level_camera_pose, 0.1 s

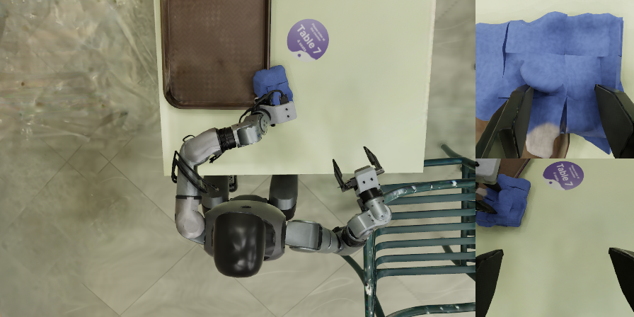R 262 1166 -272, -34 58 74, 93 7 37, 82. L 58 1314 -152, 31 93 21, 23 14 -96, 49. Camera 1361, -3 97 -23, 100 3 0
R565791182466558574593507537082 L515829212531593521523514404049

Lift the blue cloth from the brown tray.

L515829212530593521523514404050
